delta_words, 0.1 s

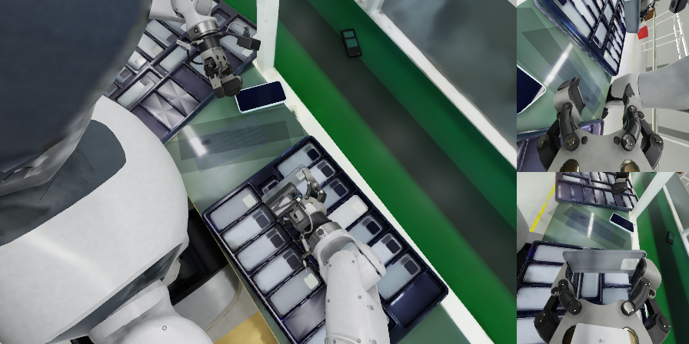R 67 708 182, -45 43 78, 76 -27 59, 111. L -80 714 436, 36 43 -83, -33 -77 -54, 70. Camera 889, 0 96 30, 100 0 0

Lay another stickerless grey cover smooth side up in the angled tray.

R left 12 up 2 away 32 tipaway 6 ccw 1 tipleft 3 open 9 L right 16 up 4 near 21 tipnear 7 ccw 3 open 1
